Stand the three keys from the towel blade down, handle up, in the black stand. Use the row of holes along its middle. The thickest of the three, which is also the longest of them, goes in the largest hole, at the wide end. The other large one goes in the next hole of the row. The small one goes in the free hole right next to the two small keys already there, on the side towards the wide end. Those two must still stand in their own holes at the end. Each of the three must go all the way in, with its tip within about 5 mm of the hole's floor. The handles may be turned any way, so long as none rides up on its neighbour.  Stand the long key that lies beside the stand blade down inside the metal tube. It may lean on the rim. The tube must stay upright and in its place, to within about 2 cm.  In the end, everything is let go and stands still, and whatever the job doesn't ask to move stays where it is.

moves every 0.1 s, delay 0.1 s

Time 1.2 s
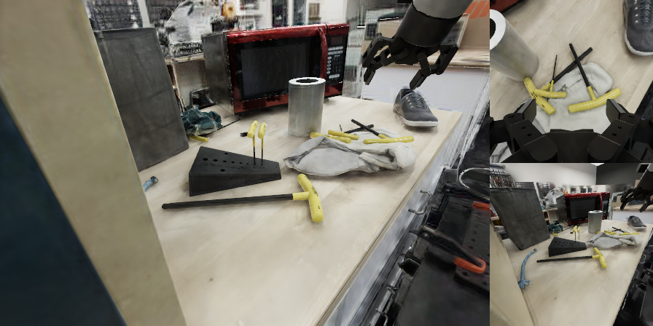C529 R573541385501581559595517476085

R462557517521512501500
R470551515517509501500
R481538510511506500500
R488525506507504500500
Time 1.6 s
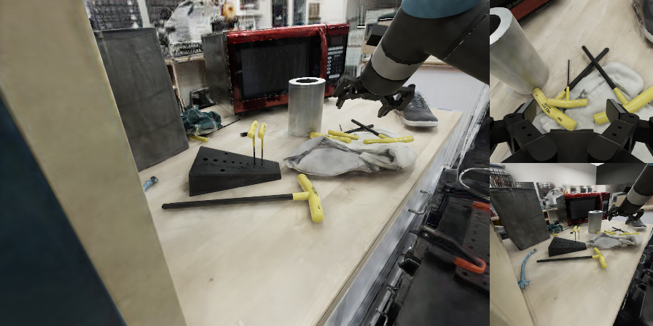C529 R565553389505571570593522471085

R494515503504502500500
R497508501
R499504500
R500503500
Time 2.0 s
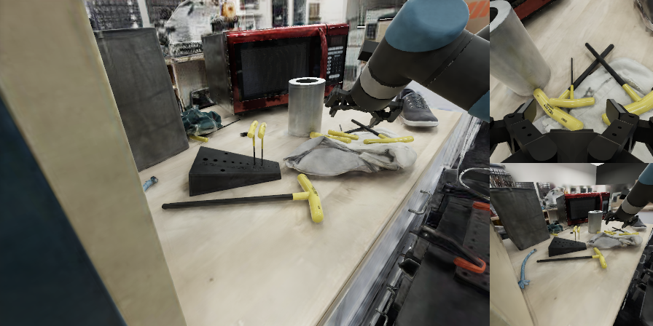C529 R564556389506569572593523470085

R500502500
hold
hold
hold
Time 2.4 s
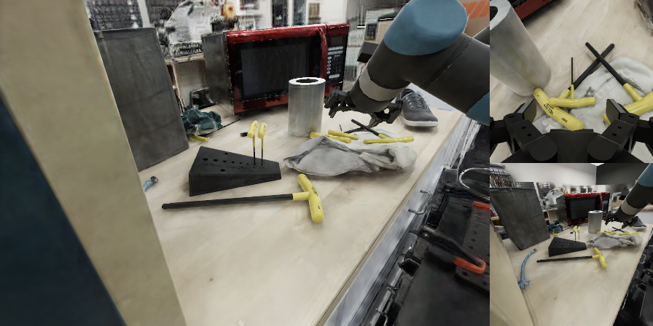C529 R564556389506569572593523470085

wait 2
R501502503500500500460
R502504507500500500460
R502507513500500500460
R503510518
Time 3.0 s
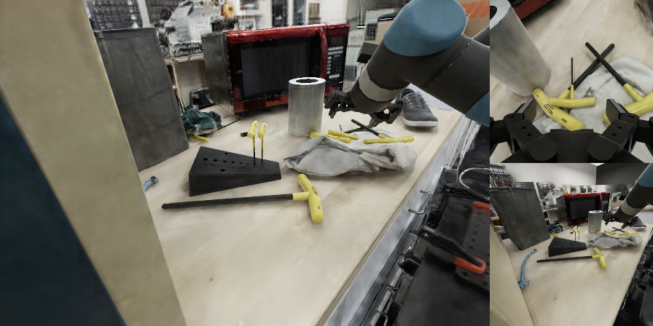C529 R564557390506569572593523470076

R503514521500500501460
R503516523500500501460
R502519523500500501472
R502521522500500501473
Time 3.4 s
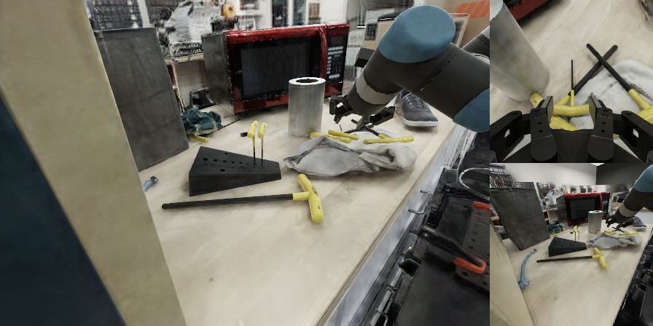C529 R564560395506569572593523470041

R502521519500500501478
R502520516500500501489
R501517512
R501514509
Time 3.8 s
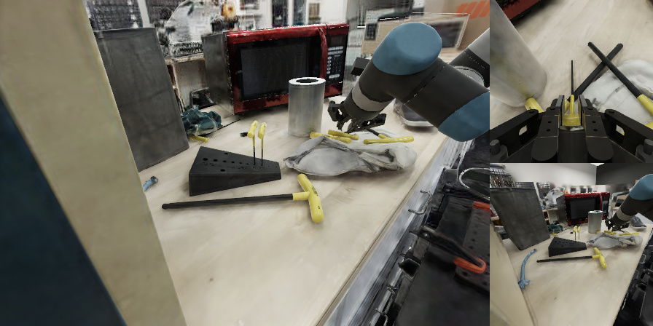C529 R565565399505569572592524470018

R501510506
R501506504
R501504503
R501502502
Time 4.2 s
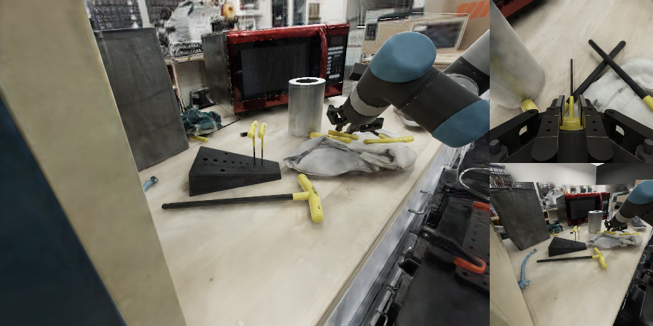C529 R565567400505569572592524470018

hold
hold
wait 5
R499500500500500500482
R499500500500500500482
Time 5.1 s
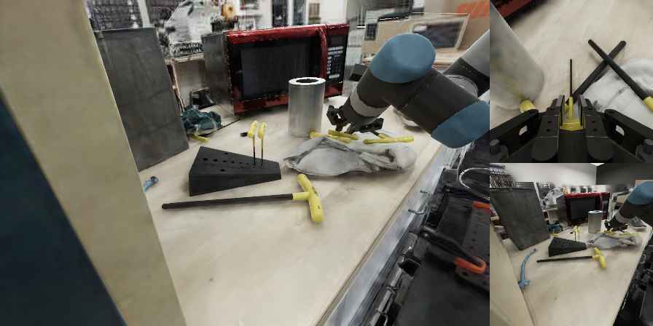C529 R565567401505569572592524470018

R499500500500500500482
hold
R500500500500500500490
R500500499500500500493
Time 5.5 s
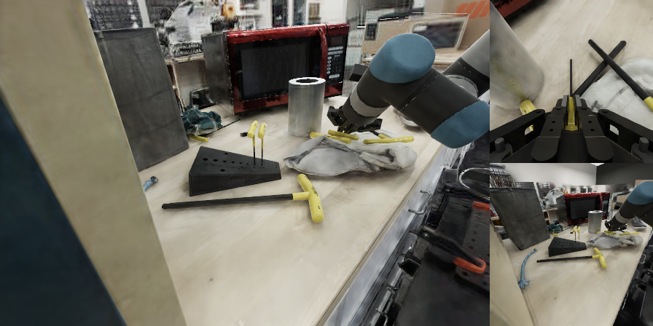C529 R565567401505569572592524470008

R500500499500500500493
R498491495497502500493
R496482491494504501493
R487470483487510503493
R478459477480514505493
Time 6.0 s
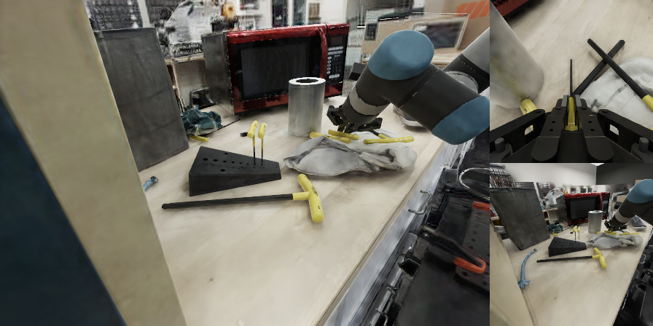C529 R565566399507572570592523467008

R461451473473519509493
R448445470467523512493
R433444471464525516493
R423444473463526518493
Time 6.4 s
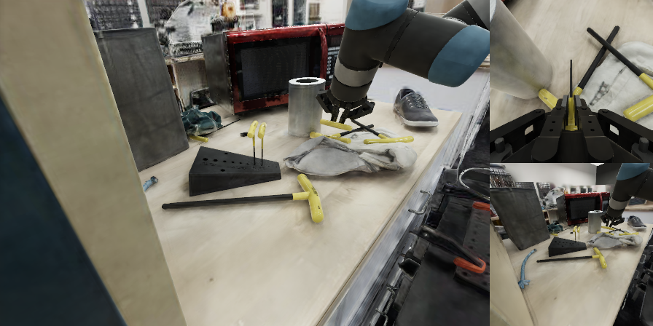C529 R554556394510586550583520448008

R413448477464527521493
R407453482466527522493
R401460486468527524493
R398466490471527525493
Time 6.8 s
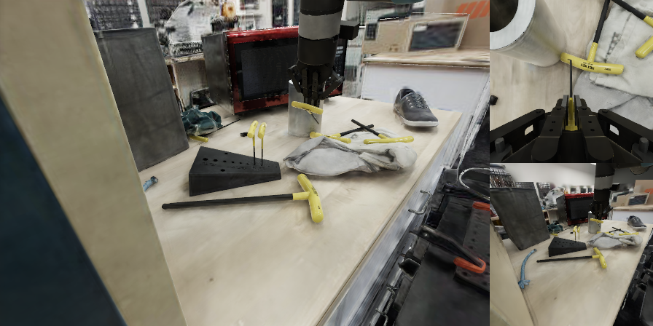C529 R533544388501598521566515427007

R396472491474529526493
R396477491476531527493
R402484486480536528493
R408489480483540528493
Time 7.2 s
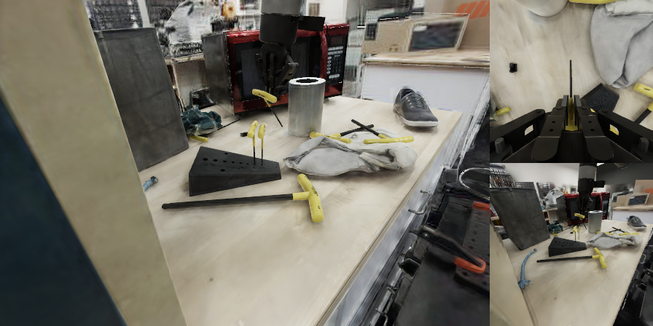C529 R506538386479598501539509408007

R431496468487543526493
R451501459491545524493
R476507453494542519493
R496510449496537515493
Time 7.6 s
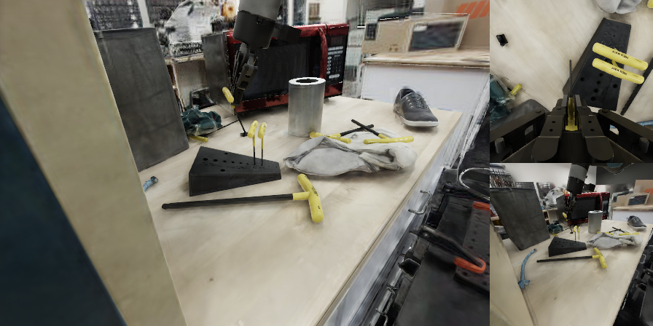C529 R492538379463593502507505400007

R507511453498528511493
R512511459499521507493
R511507471500513504493
R508504482500508503493
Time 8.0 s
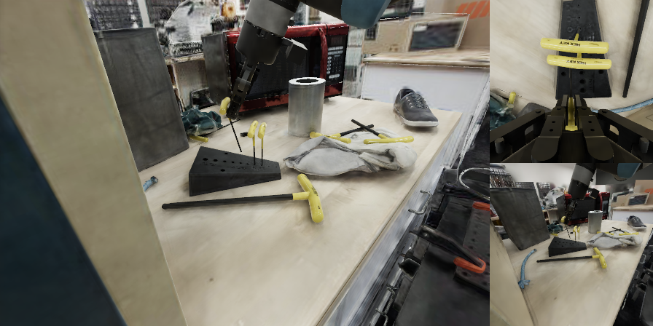C529 R493541368457590510483503401007

R505500490501504502493
R502498495
R501497498
R501496499
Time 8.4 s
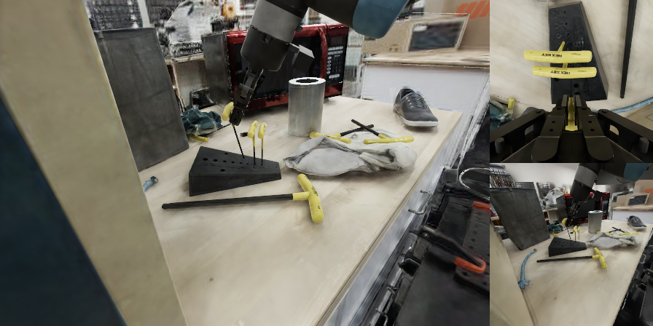C529 R494542366456589512480503402007

R501496499
R501497500
hold
hold
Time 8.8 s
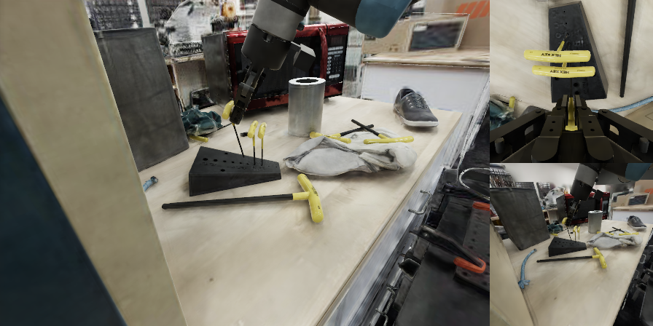C529 R495541365456589512480503402007

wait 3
R502505500
R505509500
R505511500
R505512501
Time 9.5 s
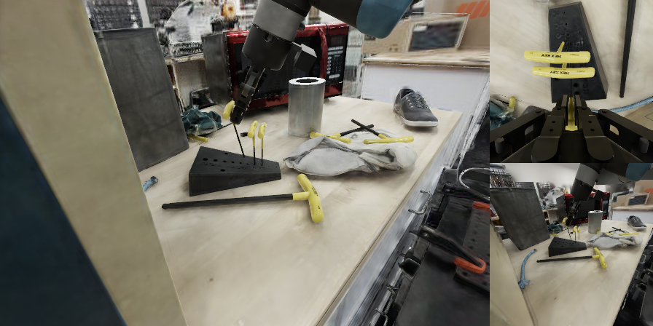C529 R495542365456589512480504402007

R504511501
R503510501
R502510501
R501510500
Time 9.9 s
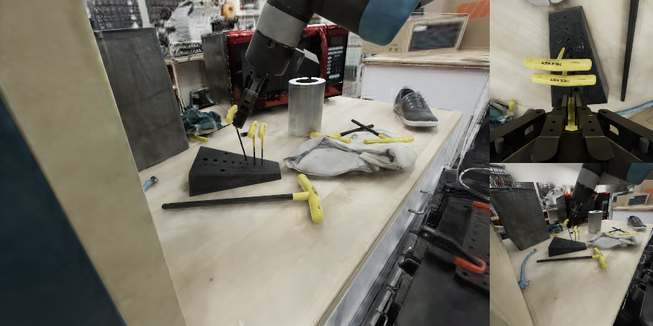C529 R496544365456589513480504402007

R501510500
R501511500
R501511501
R501511501
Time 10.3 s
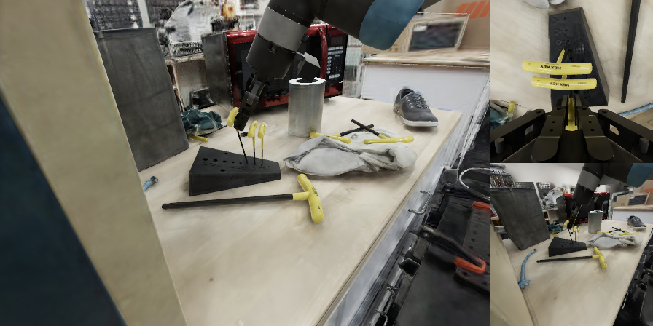C529 R496545365455589513480504402007

R501509501
R500508501
R500506501
R500505501
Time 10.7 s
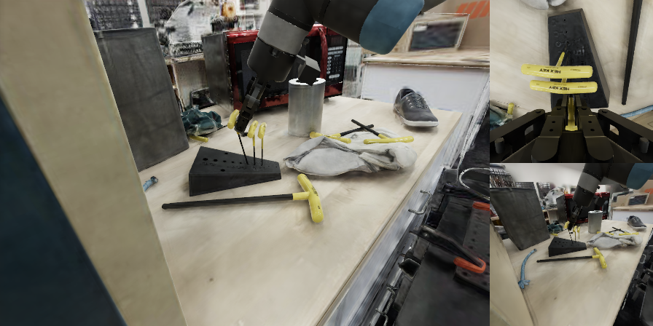C529 R496547365455589513480504402007

R500505500
R500503500
R500502500
hold
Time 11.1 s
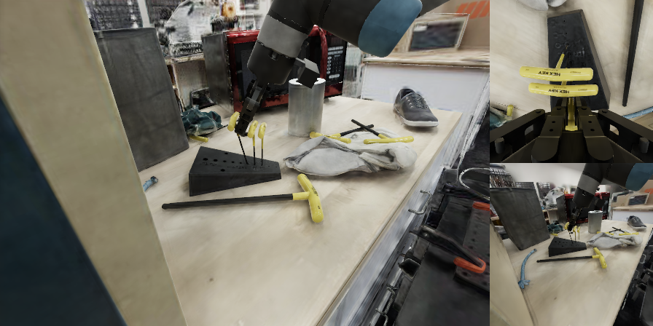C529 R496548365456589512480503402007

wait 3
R500502500
R501505500
R501508500
R502510500
R502510500
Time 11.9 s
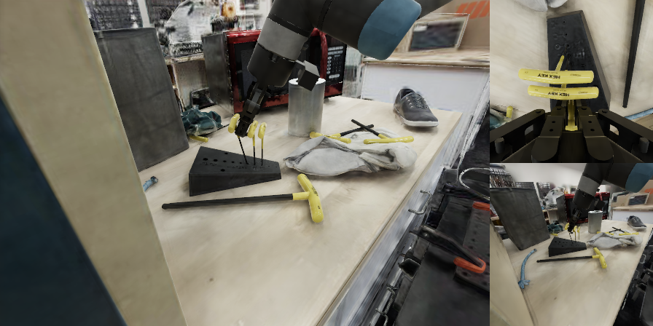C529 R497549365456589512480503402007

R501510500
R501508500
R501507500
R501506500
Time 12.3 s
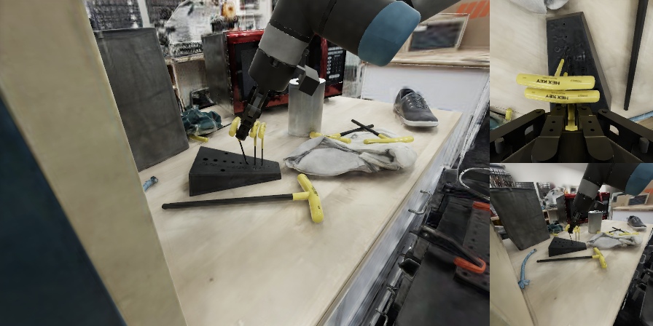C529 R497551366455588513480504402007

R501505500
R501505500
R501505500
R502505500
R502505500
R502505500
R502505499
R502505499
R502504499
R502504500
R502504500
R501504500
R502504499499500499514
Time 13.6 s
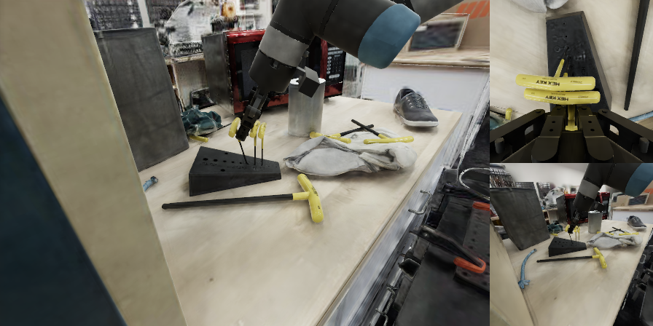C529 R497551366455588513480504402007

R502504499499500499508
R502502499499500499508
R503501499499500499508
R506494498499500499506
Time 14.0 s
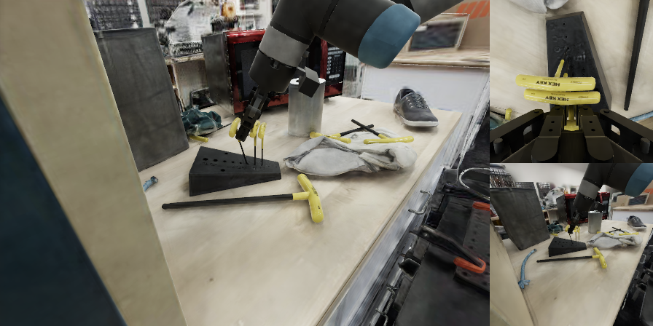C529 R497551365455589512480503402018

R508487498
R510473497
R511460497
R517449498500493497500
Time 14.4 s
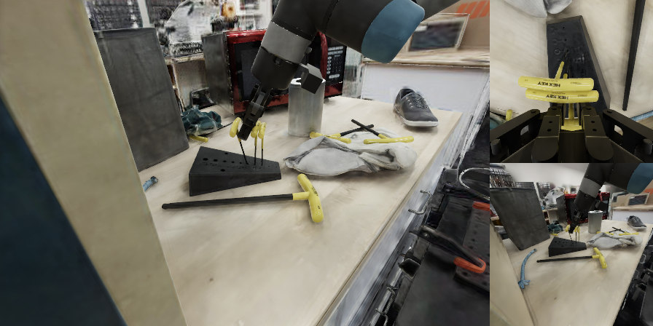C529 R499548365456589511480502402016

R522440499499487494500
R536442501499474487500
R548446502500463480500
R563460504502454475500
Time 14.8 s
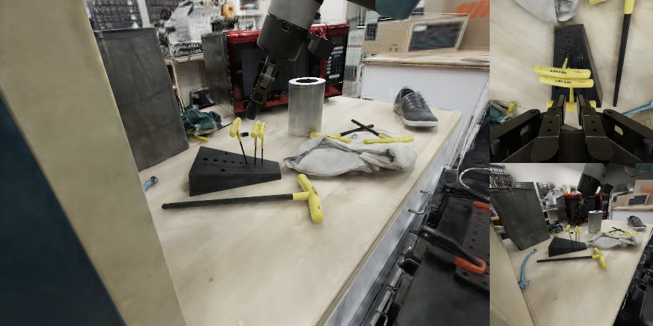C529 R506535365464593503498503400016

R574473506504449472500
R583488508507446471500
R588499509509445472500
R591508511513445473500
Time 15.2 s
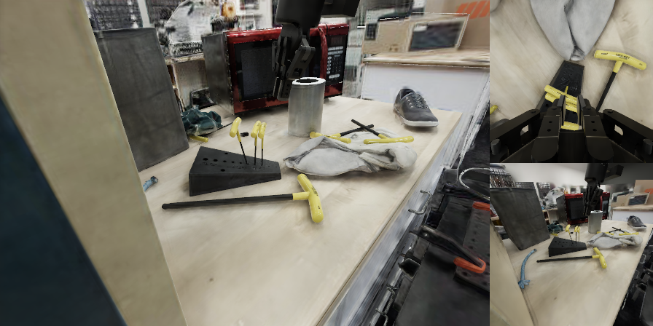C529 R522532367484599497536503407016

R593514512515446474500
R594521513519446476500
R594525514521447478500
R593529514523448481500
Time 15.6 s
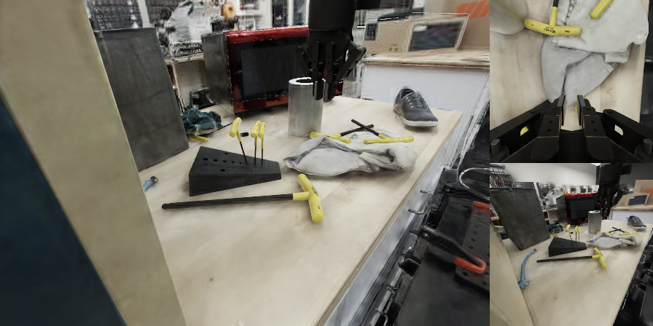C529 R544536369504600508574502433016

R593532515525448484500
R591535515526450487500
R590537515527451490500
R583537514526455493500
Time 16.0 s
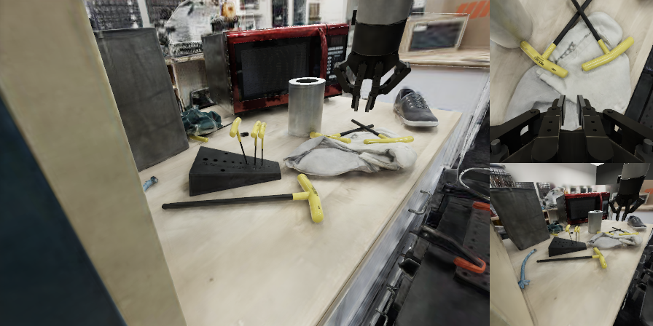C529 R569546374507594534597502475016

R576536513524459495500
R563534512520466497500
R552532511517472498500
R536523508512481499500
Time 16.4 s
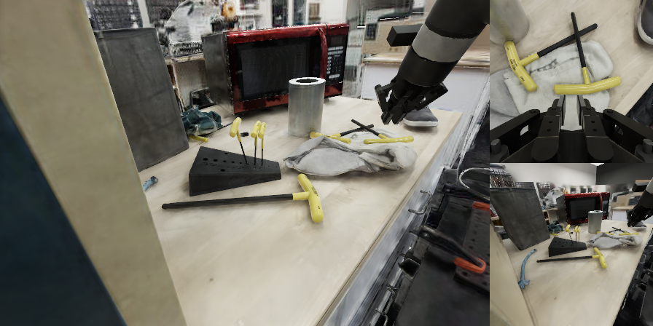C529 R583554377498587549600501503016

R523514505508488500500
R513507502505494500500
R506502501503497500500
R503500500
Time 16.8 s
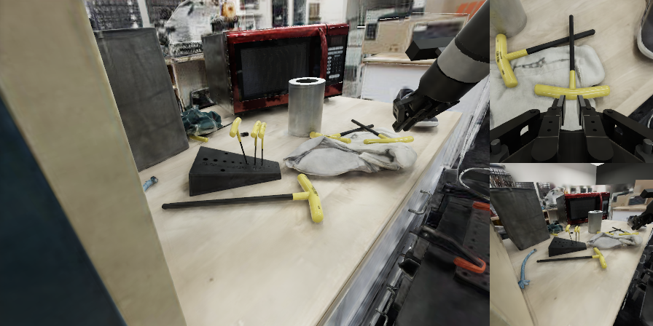C529 R589558378493584554599500513016

hold
hold
hold
hold
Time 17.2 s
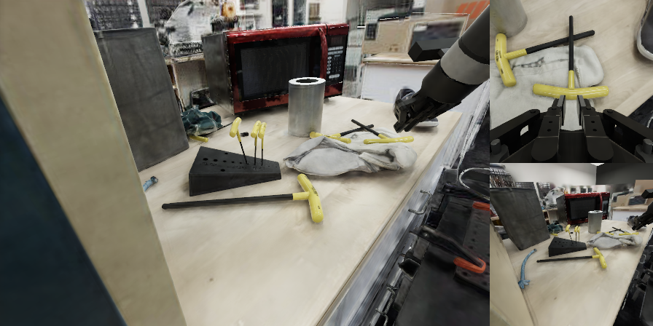C529 R589558378493583555599500514016

hold
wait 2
R498503509499500500515
R496506518499500500515
R495511527499500500515
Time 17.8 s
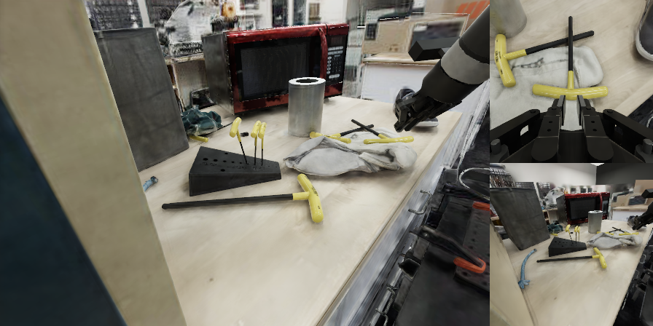C529 R589558379493584555599500513020

R494516532500500500515
R495520532500500500508
R495523530
R496523524
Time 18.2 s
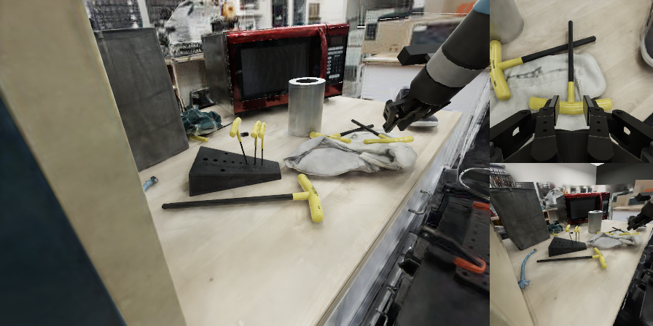C529 R588562386493584555599499513031

R497523519
R497519513
R498516509
R498511506
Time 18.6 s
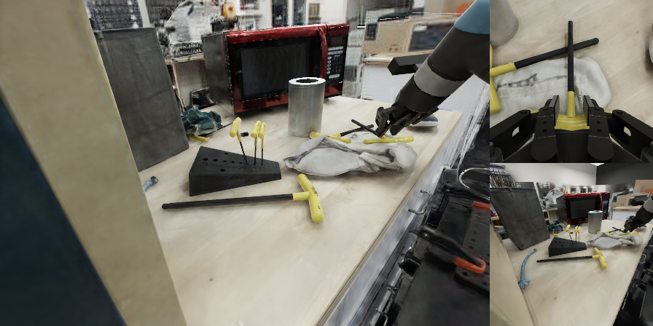C529 R588567390493584555599499513031

R499507504
R499504502
R500503501
R500502501
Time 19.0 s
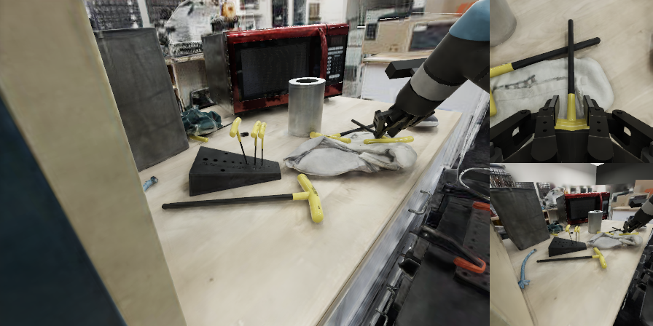C529 R587568391493583555599499513031

hold
hold
hold
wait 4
R500500499500500500469
